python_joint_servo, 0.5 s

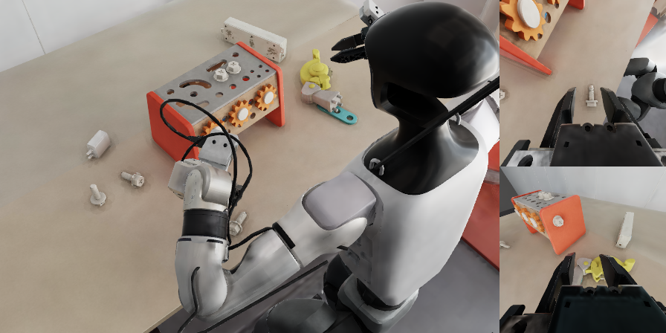R joints -55 -76 62 32 80 -3 52, 375 -208 129, 56 72 -40, 76 -64 -8, 38. L joints -10 75 14 -39 -42 68 -56, 212 172 97, 27 -53 -80, -85 -52 6, 37. Camera -220 415 780, 52 -35 -78, -55 -83 0
right.servo_j([-0.966, -1.321, 1.079, 0.552, 1.401, -0.055, 0.911])
right.gripper.move(0.038)
left.servo_j([-0.168, 1.316, 0.246, -0.685, -0.740, 1.183, -0.975])
left.gripper.move(0.037)

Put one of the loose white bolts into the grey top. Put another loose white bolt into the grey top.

right.gripper.move(0.039)
left.servo_j([0.149, 1.301, 0.387, -0.767, -0.592, 1.063, -0.999])
left.gripper.move(0.039)
